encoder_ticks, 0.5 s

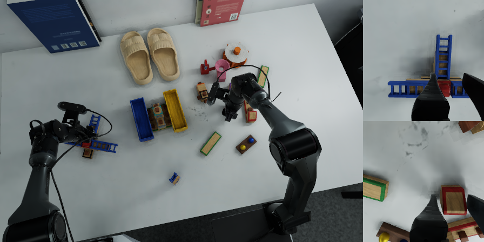R joints 7 122 -86 4 60 -51, 399 -237 19, -1 -1 -100, 84 -54 0, 51. L joints 4 103 -73 -10 50 30, 396 296 87, 25 -11 -96, -37 -93 0, 47. Camera 118 13 930, 29 -6 -96, -19 -98 0
2132,3434,1064,2088,2731,1468,51,2094,3218,1223,1933,2611,2387,47

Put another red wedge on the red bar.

2135,3432,1079,2092,2712,1463,18,2094,3218,1223,1933,2611,2387,47
